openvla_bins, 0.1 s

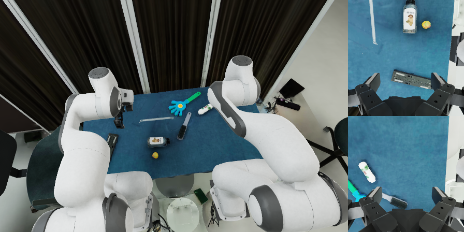R 252 -31 992, 3 51 86, 10 85 -51, 85. L -251 15 974, 3 51 86, 10 86 -51, 85. Camera 1155, -2 -51 -86

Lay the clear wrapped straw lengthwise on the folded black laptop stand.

128 128 128 128 128 128 255 131 127 133 128 128 128 135
